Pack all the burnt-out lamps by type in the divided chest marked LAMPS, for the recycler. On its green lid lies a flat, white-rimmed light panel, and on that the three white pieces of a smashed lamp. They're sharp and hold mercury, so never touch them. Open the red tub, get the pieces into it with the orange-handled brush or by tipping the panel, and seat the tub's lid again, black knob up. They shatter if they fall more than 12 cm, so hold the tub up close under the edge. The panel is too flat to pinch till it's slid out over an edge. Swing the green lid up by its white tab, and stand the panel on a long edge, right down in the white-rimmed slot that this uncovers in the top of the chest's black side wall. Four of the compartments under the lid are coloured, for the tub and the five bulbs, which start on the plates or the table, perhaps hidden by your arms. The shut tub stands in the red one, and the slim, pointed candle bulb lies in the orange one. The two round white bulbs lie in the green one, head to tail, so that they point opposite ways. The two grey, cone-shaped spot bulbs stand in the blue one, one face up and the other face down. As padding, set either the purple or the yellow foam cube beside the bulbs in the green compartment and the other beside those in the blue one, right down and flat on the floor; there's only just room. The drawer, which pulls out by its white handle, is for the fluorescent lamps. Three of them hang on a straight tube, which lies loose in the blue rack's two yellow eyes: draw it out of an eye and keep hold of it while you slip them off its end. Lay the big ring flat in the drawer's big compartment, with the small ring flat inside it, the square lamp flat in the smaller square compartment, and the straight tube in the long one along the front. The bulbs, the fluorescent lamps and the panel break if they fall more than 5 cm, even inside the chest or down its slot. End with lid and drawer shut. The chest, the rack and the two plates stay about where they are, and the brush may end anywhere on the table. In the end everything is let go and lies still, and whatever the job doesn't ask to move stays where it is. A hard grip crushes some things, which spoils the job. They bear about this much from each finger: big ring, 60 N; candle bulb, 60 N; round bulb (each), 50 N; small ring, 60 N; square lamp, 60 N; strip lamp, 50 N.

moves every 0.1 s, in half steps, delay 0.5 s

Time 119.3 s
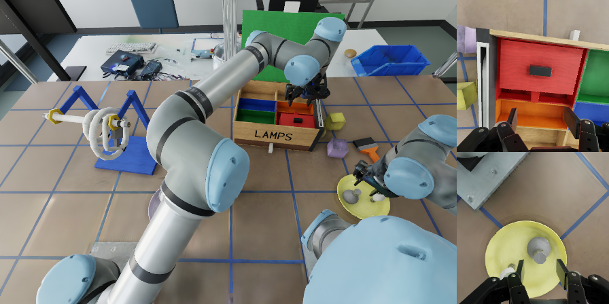C557 R611665317500600500430500571050 L568647401501599514400501503070

hold
hold
L502504500
L502504500
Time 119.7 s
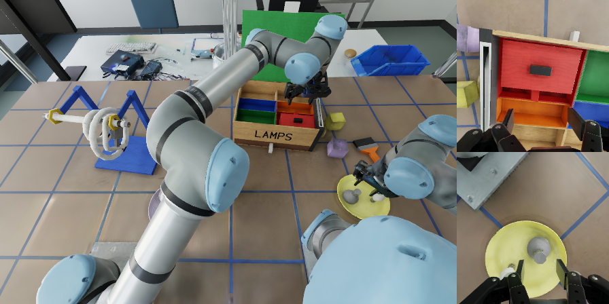C557 R611665317500600500430500571050 L568646401501599514400501502076

hold
hold
hold
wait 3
L494498502
